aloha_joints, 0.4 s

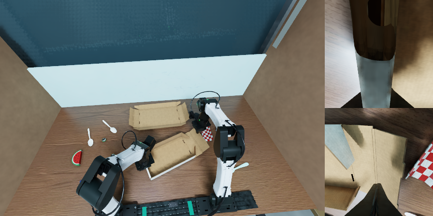R joints -1 121 103 -78 -7 -20, 381 -238 102, -10 13 -99, 31 -94 -15, 0. L joints -33 98 52 -46 1 -53, 221 106 21, -2 0 -100, 36 -93 -1, 8. Camera -45 9 872, 65 -4 -76, -8 -100 -2
[-0.580, 1.706, 0.914, -0.804, 0.025, -0.932, 0.09, -0.010, 2.109, 1.793, -1.363, -0.121, -0.345, 0.00]

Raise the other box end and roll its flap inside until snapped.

[-0.580, 1.706, 0.914, -0.804, 0.025, -0.932, 0.00, -0.211, 2.329, 1.977, -1.470, -0.279, -0.608, 0.00]
